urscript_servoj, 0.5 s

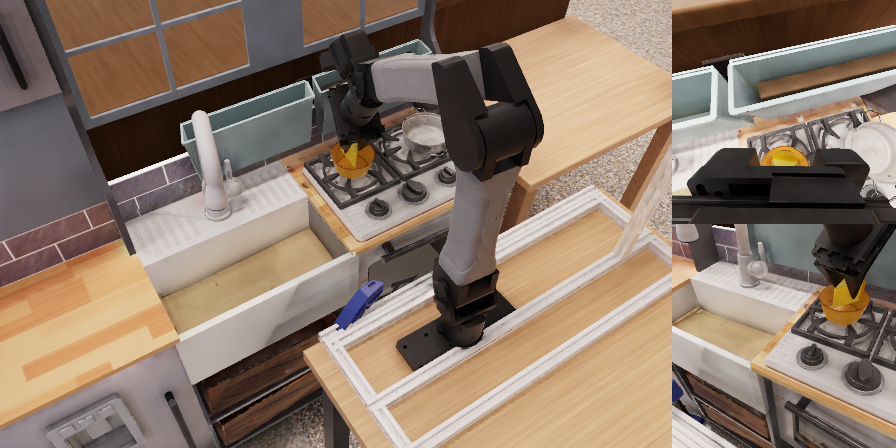R joints -5 94 62 -23 6 9, 379 -41 67, 56 -15 -81, -26 -96 -1, 22. Camera -318 420 812, 56 -34 -75, -52 -85 0
servoj([-0.0802, 1.6334, 1.0844, -0.4083, 0.1041, 0.1560])
rq_move(181)

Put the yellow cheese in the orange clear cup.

servoj([-0.0804, 1.6714, 1.0893, -0.4051, 0.1036, 0.1560])
rq_move(204)
